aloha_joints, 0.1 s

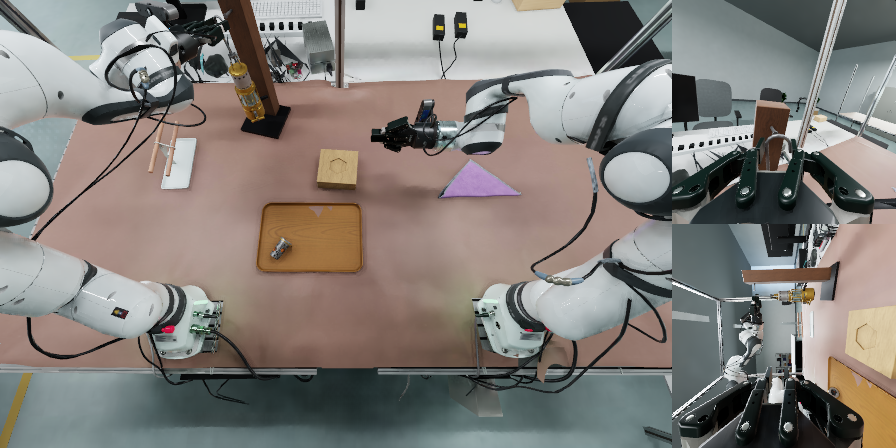R joints 25 16 -5 -130 109 101 -57, 473 -95 279, 2 100 -1, -1 -1 -100, 21. L joints -21 7 11 -113 -126 148 122, 739 347 435, 80 -57 -17, -54 -82 19, 44. Camera -53 17 935, 35 1 -94, -1 -100 -1
[-0.363, 0.114, 0.192, -1.973, -2.207, 2.590, 2.138, 0.50, 0.443, 0.283, -0.094, -2.272, 1.908, 1.756, -0.990, 0.24]

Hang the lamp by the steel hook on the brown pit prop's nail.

[-0.364, 0.127, 0.191, -1.948, -2.193, 2.597, 2.119, 0.05, 0.443, 0.283, -0.094, -2.272, 1.908, 1.756, -0.990, 0.23]
